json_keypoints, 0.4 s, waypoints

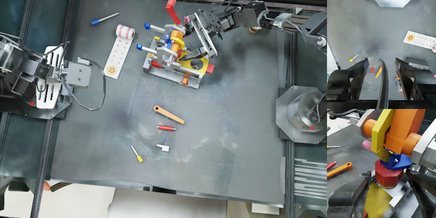R 153 4 125, -50 83 -24, 86 52 0, 54. L -37 284 245, 1 -23 -97, 100 2 0, 48. Camera -196 22 919, 19 1 -98, 9 -100 1
{"right": {"points": [212.6, -96.0, 154.2, 120.9, -15.3, 125.2, 184.5, 23.0, 125.5]}, "left": {"points": [-38.0, 311.5, 362.1, -3.4, 284.2, 245.5, -71.1, 283.1, 245.3]}}

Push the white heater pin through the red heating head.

{"right": {"points": [226.0, -127.3, 168.1, 140.1, -44.1, 137.6, 189.4, -14.3, 134.4]}, "left": {"points": [-38.1, 311.7, 361.9, -3.3, 284.4, 245.3, -71.3, 283.4, 245.1]}}
